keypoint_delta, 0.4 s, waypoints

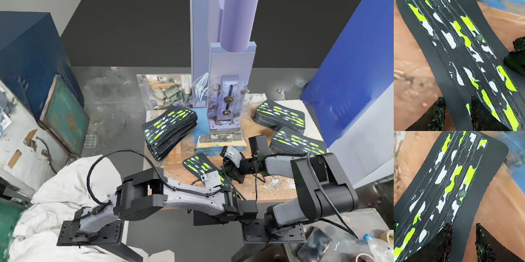R 104 837 396, -72 67 18, 36 14 92, 24. L 57 837 325, -13 70 70, 95 -11 29, 26. Camera 853, 0 82 57, 100 0 0

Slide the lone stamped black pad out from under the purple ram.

R509468507498500481505510494 L477466503536501499505509499
